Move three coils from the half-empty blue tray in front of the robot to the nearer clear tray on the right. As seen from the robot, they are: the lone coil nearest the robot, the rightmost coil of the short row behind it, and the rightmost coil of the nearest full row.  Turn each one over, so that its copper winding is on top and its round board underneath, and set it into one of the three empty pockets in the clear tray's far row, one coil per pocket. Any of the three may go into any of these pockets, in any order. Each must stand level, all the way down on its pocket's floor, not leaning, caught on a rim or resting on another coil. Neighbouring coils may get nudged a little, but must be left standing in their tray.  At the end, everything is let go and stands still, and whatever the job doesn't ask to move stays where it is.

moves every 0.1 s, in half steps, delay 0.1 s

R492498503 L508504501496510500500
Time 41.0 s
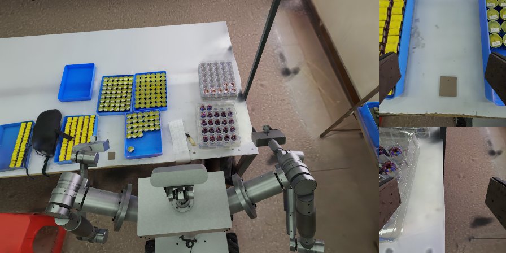C563 R592792397496562578600497508078e602768251 L368791378494582557599499511077e373784264

R483498507498498502500 L518510497492518499500
R467496515496498506500 L534516499486538501495
R452492522495496508500 L550522500478556502495
R433488533495494508500 L556524503476562504490
R423488538493494509500 L560524505475566506491
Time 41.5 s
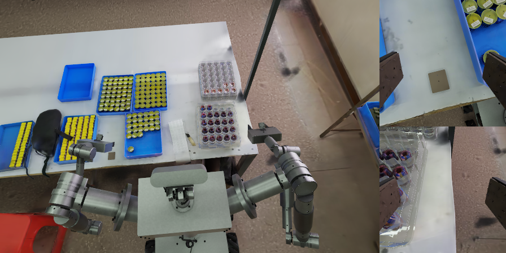C563 R585791401493564576599499510078e600774259 L377795379511589545597500478071e364784274

R414486541493494509500 L558528503475570512491
R414486541493494509500 L558528505479570514493
R417490539493492509500 L556534503481568516492
R417490539491492509500 L554534502482568521494
R425494534491494507500 L550536500486568523494
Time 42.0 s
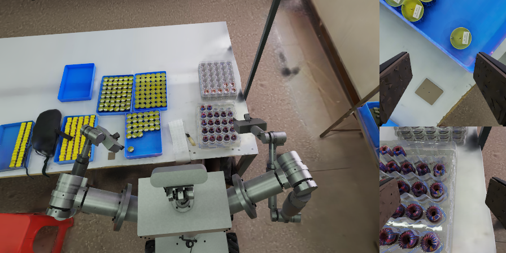C563 R564788412484569571599508515078e592785282 L393804380518597515564500423055e352781298

R429494532494494505500 L548540502488568523500
R444496526496496506500 L536542501490556521500
R452498520496496506500 L524540500495546518500
R469498512 L514528499497530512500
R479498506 L506520496497518508500
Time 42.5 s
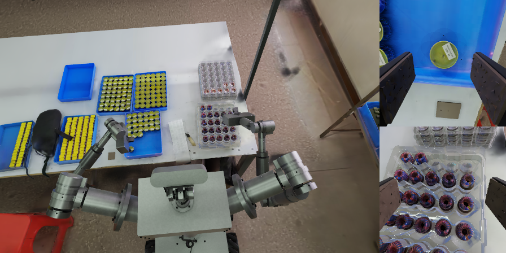C563 R550788419478571567597513518078e584788298 L403814380503600501517501401050e350776314

R490500501 L502510496498508504500
R496502498 L500504496
R496502498 L500502496
R496502498 L500502494
L500502496
hold
L496516496
L494528496
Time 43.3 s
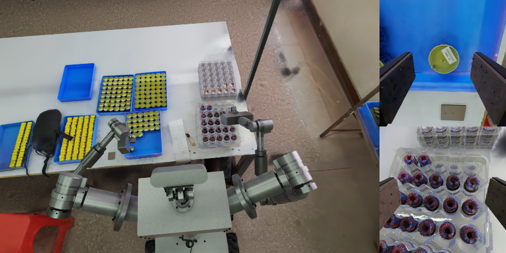C563 R548788420478571567597513518078e583788299 L403816380500600501511501401050e350776315

L494532498
L496530498
L498526498
L500522498
L500512498500500500495
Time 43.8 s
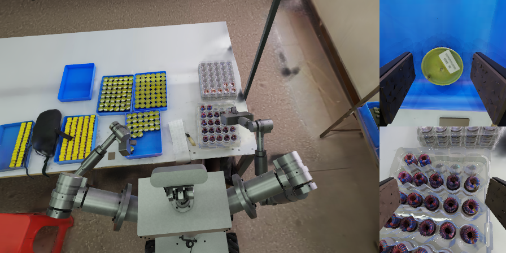C563 R548788420478571566597513518078e583788299 L402824380500600501511501401050e349776312

L500504500500500500495
L500500500500502500490
L500500500500502500490
L500500500500500500490
L502500500500500500490
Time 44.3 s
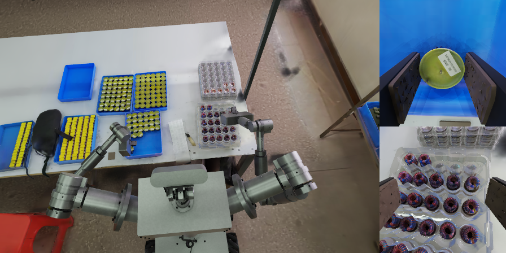C563 R548788420478571566597513518078e583788299 L402825380500600501511501401035e349776311

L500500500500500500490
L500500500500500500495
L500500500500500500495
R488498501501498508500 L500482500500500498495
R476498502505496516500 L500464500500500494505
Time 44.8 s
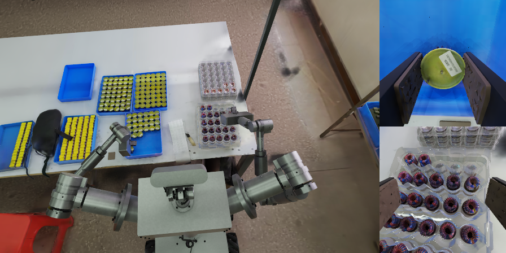C563 R547787420476571566597515519078e583788298 L402824380500600500511500401033e349776312

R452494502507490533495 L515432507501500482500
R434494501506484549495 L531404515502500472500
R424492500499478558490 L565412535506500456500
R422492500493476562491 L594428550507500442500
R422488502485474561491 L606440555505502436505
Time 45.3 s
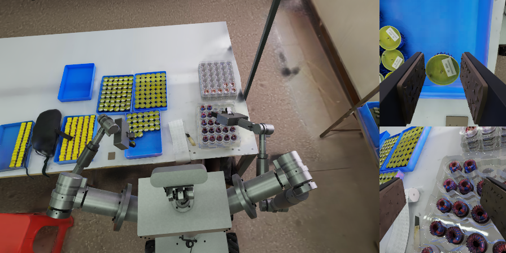C563 R530786419442553561580550533067e582787293 L412805385527596503511500401030e352777314

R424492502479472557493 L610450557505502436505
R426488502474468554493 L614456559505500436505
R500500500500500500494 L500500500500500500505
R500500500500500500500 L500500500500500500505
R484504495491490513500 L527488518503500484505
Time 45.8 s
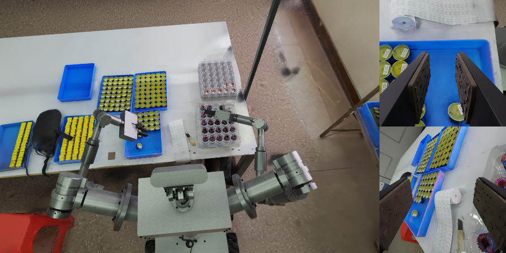C563 R518785420418535545553577536055e581788300 L430797394561579505509500400021e361781315

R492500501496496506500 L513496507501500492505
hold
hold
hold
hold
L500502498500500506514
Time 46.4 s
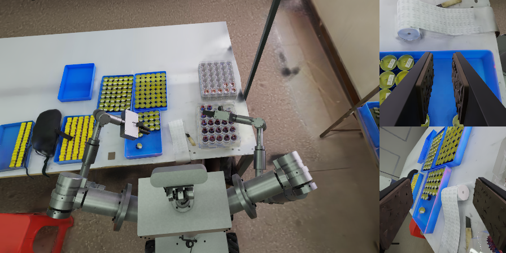C563 R516785420415533541548581535054e581788302 L433796396565576506509500400015e363781316

L498504496499500512500
L496512494497500536496
L495518490495500558493
L493516489497502566505
L493518487496502572507
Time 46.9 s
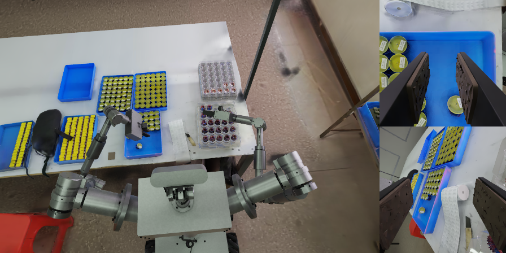C563 R516785420415533541548581535054e581788302 L432799393538592503510499400025e364777326

L495516488494502572509
L495518490495504568507
L495516490497504564507
L495516490497502562506
L493518489495502558507
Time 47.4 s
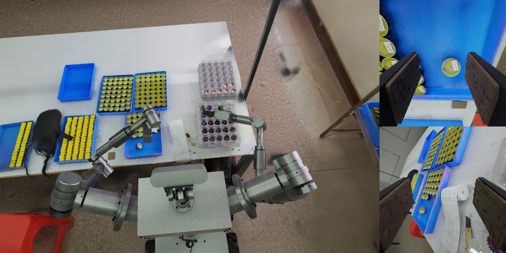C563 R516785420415533541548581535054e581788302 L429805390474597498509500400041e379767345

L491520489496502556505
L487524489496500552505
L483528491496500548500
L477534490497500538500
L471540490498500528500
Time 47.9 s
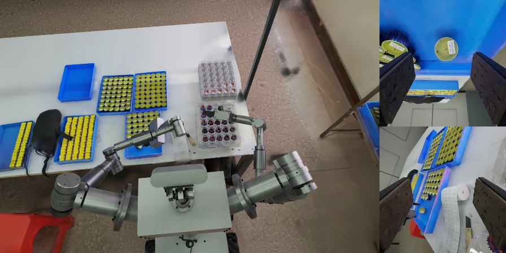C563 R516785420415533541548581535054e581788302 L425812387432573494509500400050e396763350

L477534492499500516500
L484526495499502510500
L492512497
hold
hold
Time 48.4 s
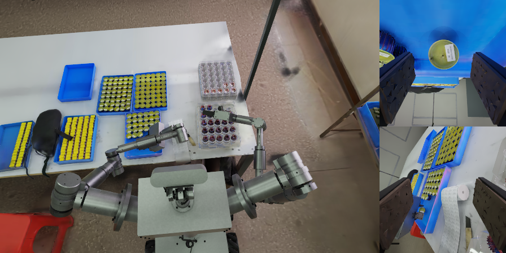C563 R516785420415533541548581535054e581788302 L420818386424564494508501400050e398764349

hold
R500500500498498502495 L488512499
R500500500496496506495 L478522498
R502500500498498504492 L476522496
R500500500500498502493 L476520496
L480518498
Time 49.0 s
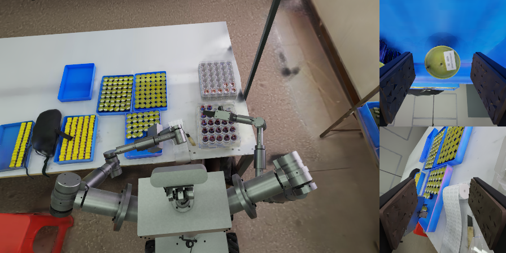C563 R516785419414532539546582534045e581788303 L417821385424564494508501400050e395765347

L482514499
L490506497500500500495
L498502498500498500495
L500500500500498500490
L500500500500500500490
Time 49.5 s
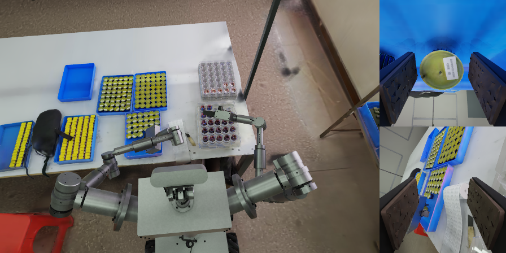C563 R515785419413532539545582534044e581788303 L414824385424564494508500400043e393766347

L500500500500500500490
L500500500500500500490
L500500500500500500490
L500500500500500500495
L500500500500500500495
